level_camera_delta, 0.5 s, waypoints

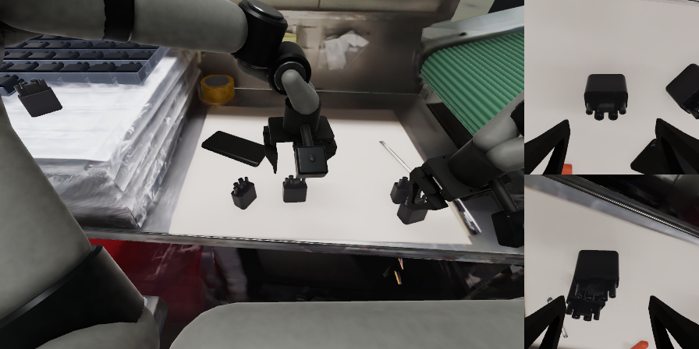R 289 345 284, -5 97 23, -96 2 -29, 67. L 62 339 357, -1 100 -1, -100 -1 -7, 72. Base. Camera 428, 0 71 70, 100 0 0

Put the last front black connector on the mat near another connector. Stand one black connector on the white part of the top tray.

R507552520499500502503 L504558507501501499501 B500500500
